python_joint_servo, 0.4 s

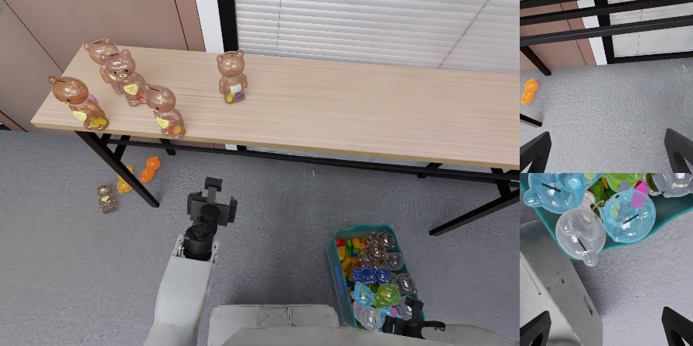R joints 1 -66 76 92 -107 -4 -29, 97 -395 416, 0 0 -100, -33 -94 0, 89. L joints -24 7 -7 -113 -3 37 -1, 464 187 680, 79 -3 -61, -14 -98 -12, 89. Torso joints -380. Base. Camera 159 58 1395, 48 0 -88, 0 -100 0
right.servo_j([0.016, -1.145, 1.332, 1.609, -1.875, -0.071, -0.505])
right.gripper.move(0.089)
left.servo_j([-0.412, 0.121, -0.120, -1.977, -0.052, 0.643, -0.025])
left.gripper.move(0.089)
torso.move(-0.380)
base.move(0.000, 0.000, 0.000)

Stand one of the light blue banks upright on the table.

left.servo_j([-0.448, 0.120, -0.140, -2.003, -0.060, 0.631, -0.028])
base.move(0.018, 0.005, 0.013)
